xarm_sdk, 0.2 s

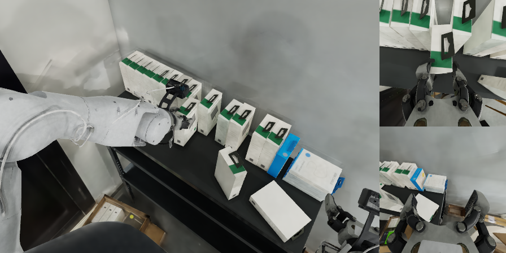R 557 -238 248, 95 14 -29, 15 -99 -1, 120. L 611 294 144, 75 7 -66, 10 -100 1, 37. Camera 163 -51 812, 51 36 -78, 58 -82 0
right.set_servo_cartesian([557.5, -237.7, 248.5, -178.2, -73.0, 6.7])
right.set_gripper_position(850)
left.set_servo_cartesian([610.7, 294.4, 144.2, 179.2, -48.4, 6.3])
left.set_gripper_position(259)

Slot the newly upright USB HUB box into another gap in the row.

left.set_servo_cartesian([622.3, 302.4, 142.5, 179.0, -49.1, 4.0])
left.set_gripper_position(173)
